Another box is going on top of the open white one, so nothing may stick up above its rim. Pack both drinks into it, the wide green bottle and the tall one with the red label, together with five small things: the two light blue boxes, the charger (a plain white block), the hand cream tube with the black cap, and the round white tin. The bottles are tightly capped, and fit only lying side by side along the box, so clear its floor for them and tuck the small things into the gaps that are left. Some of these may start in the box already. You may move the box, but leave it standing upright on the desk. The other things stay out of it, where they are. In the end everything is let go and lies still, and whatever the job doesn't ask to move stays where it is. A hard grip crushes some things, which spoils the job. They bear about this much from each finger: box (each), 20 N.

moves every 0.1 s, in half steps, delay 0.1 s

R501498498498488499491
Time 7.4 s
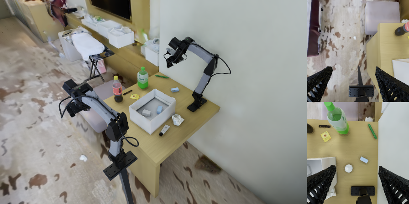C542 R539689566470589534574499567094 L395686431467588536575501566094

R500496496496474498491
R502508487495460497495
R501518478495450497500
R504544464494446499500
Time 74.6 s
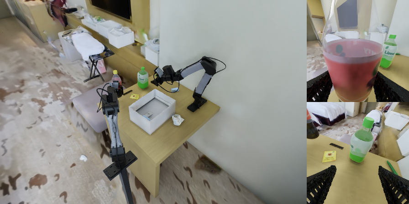C542 R503725568426541553552484584093 L426720540501501600600503499074

R484492525506514554500 L500512500
R480486528506514554500 L500510500
R476478528507514552500 L500512500
R478470527508516548500 L500510500
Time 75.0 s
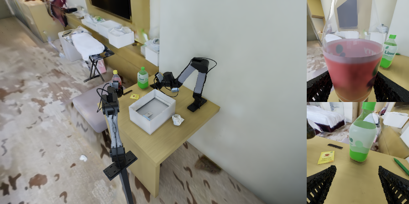C542 R501736569423533554555492583093 L426720540501501600600503499074

R483462527509516546500 L500510500
R493452525508516539500 L498510499
R494452526507514532500 L500510500
R493454525507512528500 L500510500
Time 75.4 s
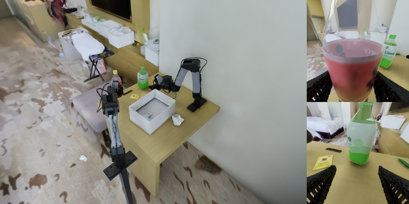C542 R498739571422524557558497581093 L426720540501501600600503499074

R491468524507512523500 L500510500
R490474526506512520500 L500510500
R487468527506514520500 L500510500
R485458528505512522500 L500510500
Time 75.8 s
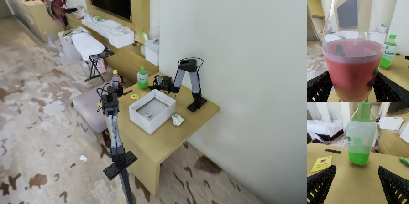C542 R497742572422521558559498581093 L426720540501501600600503499074

R485454528507512523500 L500508500
R488454525506512520500 L498508499
R492456523505512518500 L500508500
R494456522505510518500 L500508500
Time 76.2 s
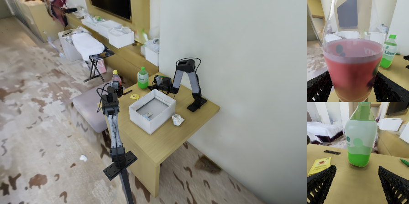C542 R496742573422519559560498580093 L426720540501501600600503499074

R494456522505510518500 L500506500
R495458520503510517500
R495460520504510515500
R496464518503508512500
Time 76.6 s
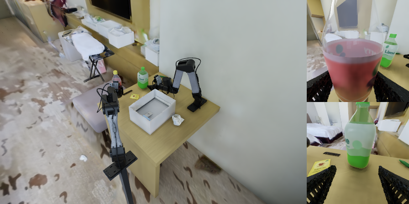C542 R495740573422516561561499579093 L426721540501501600600503499074

R498474513502506510500
R499484506501504507500
R499488502
R500492500
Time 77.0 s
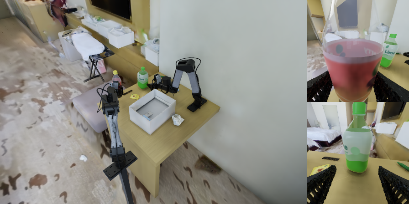C542 R495737575423512563563501577093 L426721540501501600600503499074

hold
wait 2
R481500511503502504500
R465502523504506506500
R449508533506512510500
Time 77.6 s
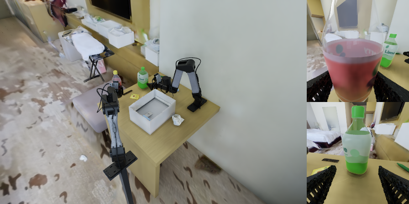C542 R493735576424509564564502577093 L426721540501501600600503499074

R449522538506516505500
R461526537505516503500
R469522534506516501500
R477518529506514501500
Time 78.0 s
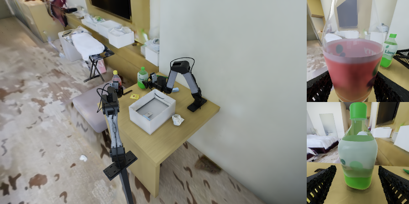C542 R484735582428502569569505572093 L426721540501501600600503499074

R479522526505512498500
R484526525505512494500 L501480498494498504490
R484526524505512494500 L503458499487498509490
R484528524506512492500 L508430493478498514490
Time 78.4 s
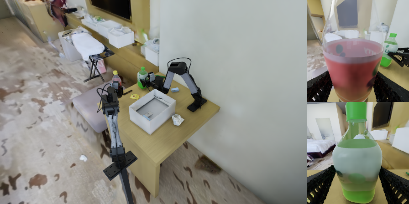C542 R480734586432497573573507568093 L426722540501504600600503499074

R484530524505514489500 L510388487477498520490
R486532524505514489500 L524344482483498527490
R492532516503510488500 L522346491498500523490
R492538516504510486500 L529356485495500524490
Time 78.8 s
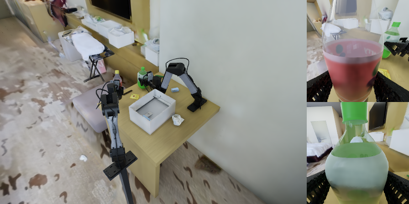C542 R477733589437494578577508563093 L428719538501522598600508497074

R495538511503506484500 L537384473484500524490
R497538507502504486500 L545402461472498527490
R500538504501502485500 L537412464479498521490
R501538503501502485500 L544404459483500523490
